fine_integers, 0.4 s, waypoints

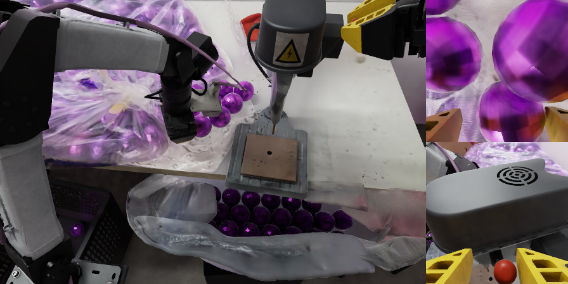R 300 -130 333, 33 88 -34, 93 -36 -3, 35. L 360 169 43, 25 18 -95, -87 -39 -30, 66. Camera -77 1 550, 60 12 -79, 12 -99 -5
30015,-13004,33328,-17721,-11967,-12170,3545,36047,16935,4341,-23896,15390,-1630,6596

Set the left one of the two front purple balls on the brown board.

30881,-12822,32470,-18002,-11718,-12155,3536,35660,17212,3103,-24002,15439,-1457,6533
